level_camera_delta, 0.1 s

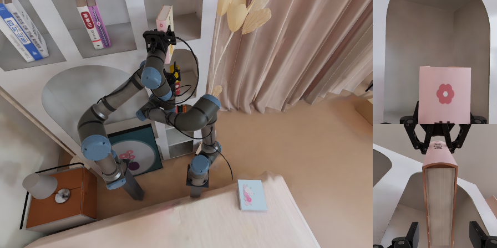R -96 646 869, 5 -95 32, 99 0 -13, 62. L -103 441 846, 12 -16 98, 99 -3 -13, 44. Camera 2142, 0 82 57, 100 0 0

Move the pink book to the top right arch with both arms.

R499483500500500500499 L500500500500500500459
